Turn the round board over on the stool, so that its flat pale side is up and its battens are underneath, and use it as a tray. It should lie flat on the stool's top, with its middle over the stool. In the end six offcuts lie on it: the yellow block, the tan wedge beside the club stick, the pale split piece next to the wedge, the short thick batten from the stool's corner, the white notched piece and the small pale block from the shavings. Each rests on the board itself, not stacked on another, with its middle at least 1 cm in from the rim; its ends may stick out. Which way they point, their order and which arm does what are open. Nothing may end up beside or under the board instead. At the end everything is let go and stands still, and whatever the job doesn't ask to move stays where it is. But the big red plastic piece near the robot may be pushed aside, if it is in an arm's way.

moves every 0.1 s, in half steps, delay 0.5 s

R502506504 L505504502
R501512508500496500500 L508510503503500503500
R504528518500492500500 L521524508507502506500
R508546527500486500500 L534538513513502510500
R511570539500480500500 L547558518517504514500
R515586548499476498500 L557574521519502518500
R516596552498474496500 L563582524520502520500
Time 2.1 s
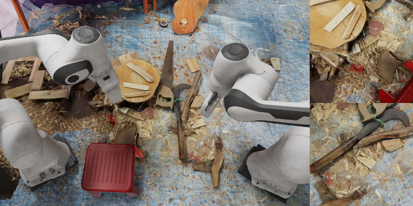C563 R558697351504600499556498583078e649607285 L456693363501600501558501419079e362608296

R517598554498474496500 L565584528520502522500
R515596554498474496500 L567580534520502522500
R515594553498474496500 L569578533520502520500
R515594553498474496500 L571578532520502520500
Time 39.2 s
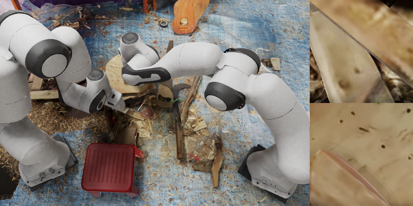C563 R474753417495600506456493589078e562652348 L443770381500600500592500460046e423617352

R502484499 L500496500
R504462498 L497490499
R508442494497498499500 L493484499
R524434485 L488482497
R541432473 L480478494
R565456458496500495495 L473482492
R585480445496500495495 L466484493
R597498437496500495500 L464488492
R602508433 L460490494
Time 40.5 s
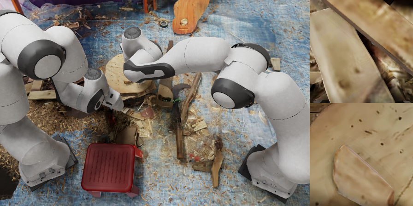C563 R481745413496600505457493590071e567641345 L440767379499600500592500461046e420614349

R599502432 L487426499
R599502432497502499500 L492418497
R599504432 L502414495
R600504434 L506416493503498497500
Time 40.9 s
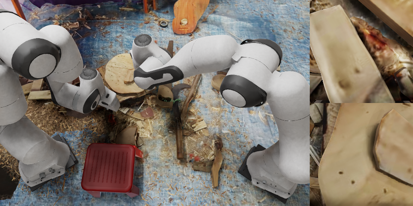C563 R491748407497600504458495590063e571634342 L436765379499600499592500461046e417612346

R600504434497502499500 L510424498
R600504434 L511432506505498496500
R598502435498502501500 L515452513505500498500
R597502433498502501500 L515470520505502498500
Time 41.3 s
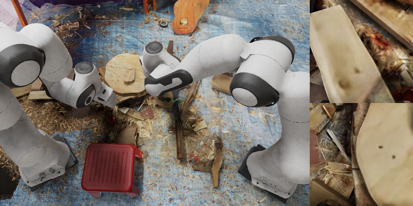C563 R502751400498600504458496591063e575628339 L435755380498600500591502459046e408606337

R597502433 L516490526506502499500
R597502433498504501500 L519504533507502501500
R597502433 L524508540507504501500
R598502435496504502500 L532510547509506500500
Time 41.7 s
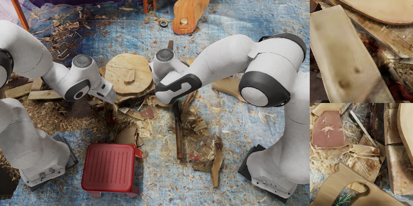C563 R515754392499600503460497591063e579622337 L438744381500600501590500457046e396602329

R598502435 L535514550510506502500
R595502434 L539518553510508502500
R593502433496502502500 L539522553510508502500
R592502431 L539524553510510502500
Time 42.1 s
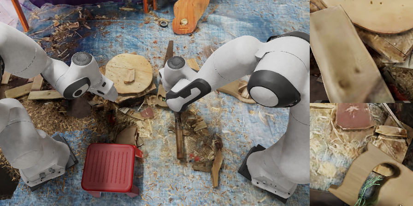C563 R526757385499600503461497592063e583619335 L440742383502600503590500456046e394601327

R592502431 L539524553508508503500
R592502431496500502500 L539524553508508503500
R589502434 L539524553508508503500
R581500440496500502500 L537524549508506503500
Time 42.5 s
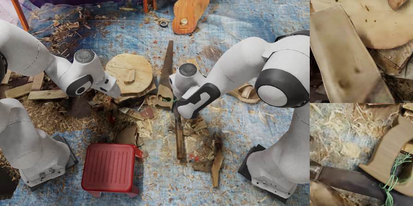C563 R536759379500600502463498593063e586616334 L443741386503600506589501454046e396602329

R569496448 L533524545507506501500
R550492460 L524524535507504501500
R544490465 L523522532505504502500
R540490467 L520522530505504502500
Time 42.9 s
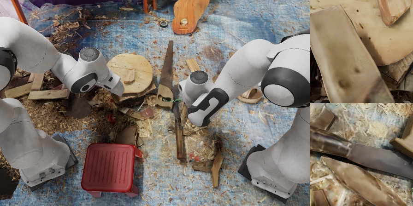C563 R547762372500600501464499593063e588615333 L447741391502600509587502451046e400603331

R541492469 L520520530504504500500
R539492470 L520520530504504500500
R537492470 L517520529
R534490474 L517522528
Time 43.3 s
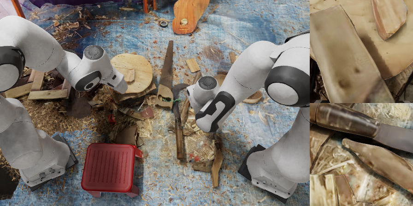C563 R554763367501600501466500594063e590614333 L450741394502599511586504449046e403603333

R533490475498496501500 L515522528
R534490474 L515522528504502500500
R531488475 L514522527
R528488479 L513522525
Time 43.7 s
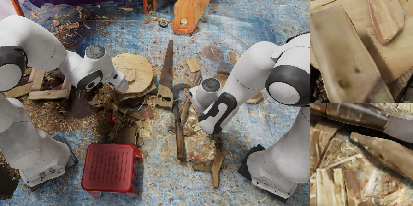C563 R557764365501600501466500594063e591613333 L451741395503599512585504448046e404604333

R525486482 L511522524
R523486483 L511522524
R521486484 L510520522
R521486484 L508522518
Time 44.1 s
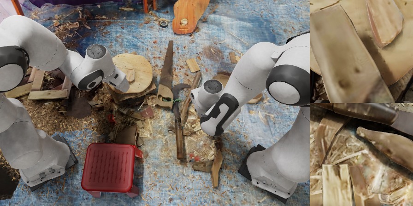C563 R559765364501600500466500594063e591613333 L452741396503599512585504447046e405604334

R518488486 L503520512
R512490488 L501516506
R506494493 L499508503
hold
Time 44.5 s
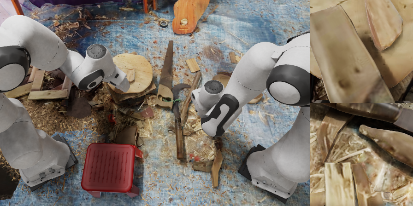C563 R560764363501600500466500594063e592613333 L453742398504599514585504447046e407605335

L499494498
R497504503 L498492496
R497504503 L498492496
R497504503 L498492496
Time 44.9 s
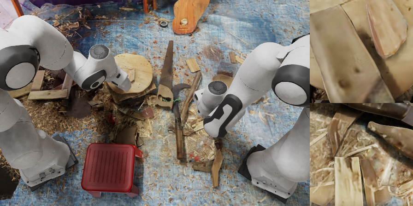C563 R562762361500600500464500593063e594612331 L454745400502599514585505447045e410606337

R497504503 L498492496
R497504503 L498492496
R497504503 L498492496
R497504503 L498492496
R497504503 L496494495
R497504503 L496496495
R497504503 L495498493
R499506503 L493500494
R498506501 L493500494
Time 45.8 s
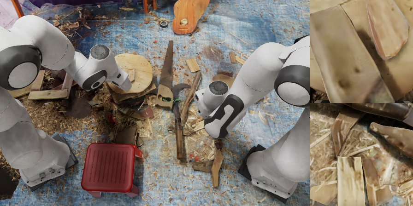C563 R562762361500600500464500593063e594611331 L454744400503599514585505447045e410606337

R500506500 L494500496
R500504500
hold
hold
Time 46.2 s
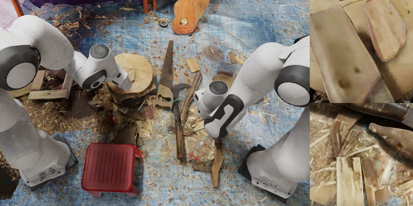C563 R562762361500600500464500593063e594611331 L454744400503599514585505447045e410606337

hold
hold
hold
R499502498 L501502502
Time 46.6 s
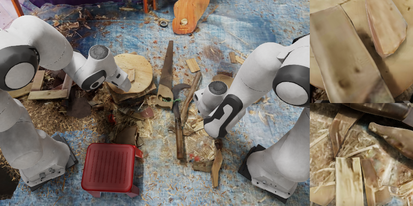C563 R562763361500600500464500593063e593612332 L453744399503599514585505447045e409606336

R498504496 L501504502
R496510491500498500500 L501510502
R494518487500496500500 L501514502
R490524483501494502500 L501518502
R487526480503492501500 L501524502
R484528479503490501500 L503528501
R484528479500490500500 L505532502
R486530482500492500500 L506534504
R488532488501494502500 L507534506
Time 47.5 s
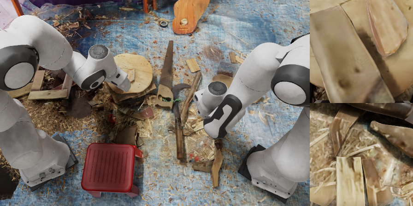C563 R562764361500600499464501593063e592613332 L453744399503599514584505447045e409606336

R490536491 L507534506
R490536493 L508532508
R490530493 L510528507
R491526495 L510528507
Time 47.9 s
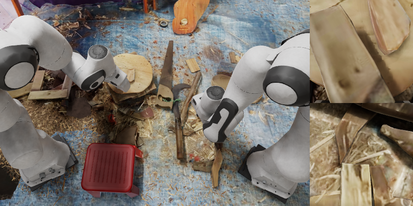C563 R560768358501600500460501592063e587616335 L452745399503599513585505447045e410606337

R491522495 L510528507
R491518495 L510528507
R491516495 L510528507
R491512495 L510530509
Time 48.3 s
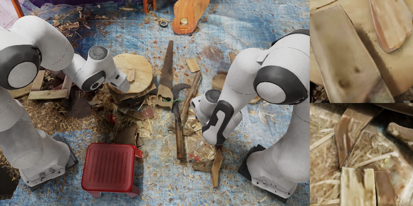C563 R560773357501600500460500591063e584619337 L452746398502599513585505447045e410606337

R491510495 L510530509
R491508495 L509528509
R491508495 L509528509
R491508495 L510526509
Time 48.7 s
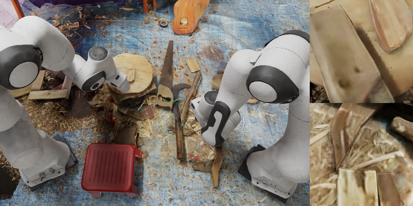C563 R560776357501600500460501591063e582622339 L452746398502599513585505447045e411607338

R491506495 L510524509
R491504495 L510524509
R491502495 L508524508
R491502495 L506520508
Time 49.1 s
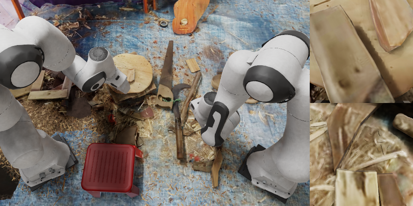C563 R560777357501600500460501591063e581623340 L452747398502599513585505447045e412607338

R493502494 L506512508
R496502495 L506504508
L504496505
L501494502
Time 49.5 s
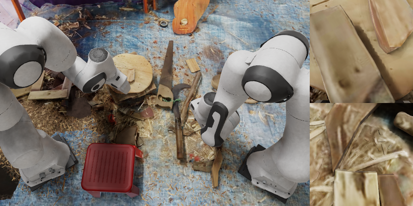C563 R560777357500600500459500591063e580624340 L453749398503599514585505447045e414608340

L499494498
L498494496
L498494495
L498494495
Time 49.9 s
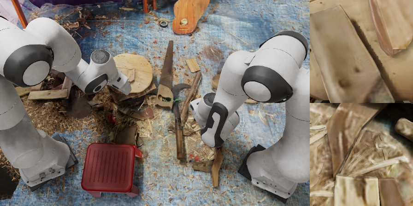C563 R559777357500600500458500591063e580624340 L453751400503599514585505447045e416609341

L498494495
L498494495
L498494495
L498494495
L498494495
L498494495
L498496495
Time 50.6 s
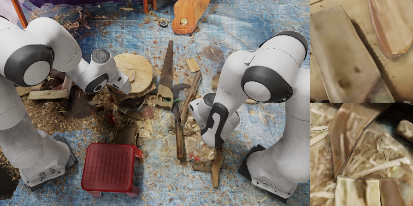C563 R559777357500600500458500591063e580624340 L454751400503599514585505447045e416609341

L496496495
L496498495
L497500497
hold
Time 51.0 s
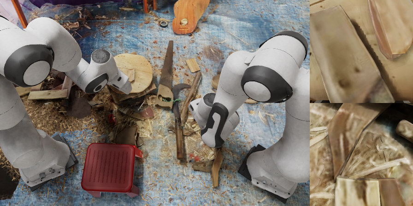C563 R559777357500600500458500591063e580624340 L454751400503599514585505447045e416609341

hold
hold
hold
R501498502 L501500502501500502514
